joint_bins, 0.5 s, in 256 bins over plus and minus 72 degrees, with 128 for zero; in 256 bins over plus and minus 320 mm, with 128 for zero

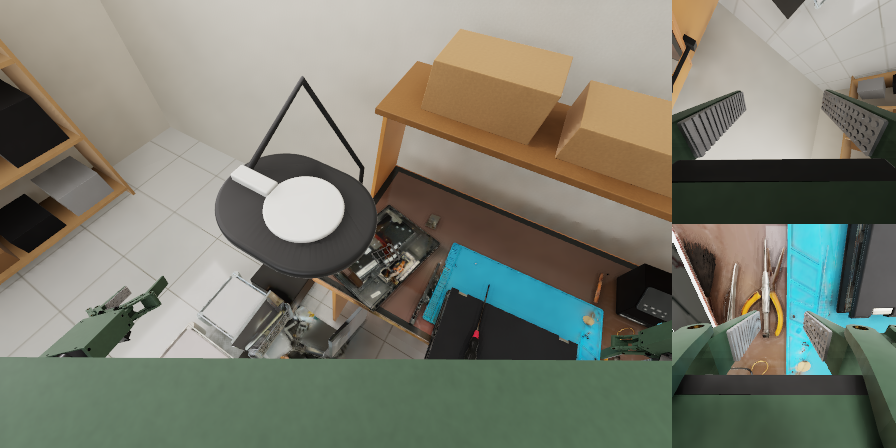R joints 94 -64 109 85 22 -99 11, 246 -727 58, -3 0 -100, 51 86 -2, 54. L joints -46 -16 156 -140 82 79 49, 374 434 230, 84 -1 -54, -15 96 -25, 85. Torso joints 319. Base. Camera 117 0 866, 56 0 -83, 0 -100 1

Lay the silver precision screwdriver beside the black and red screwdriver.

127 132 134 122 131 133 125 165 128 128 128 128 128 128 128 255 128 128 128 128
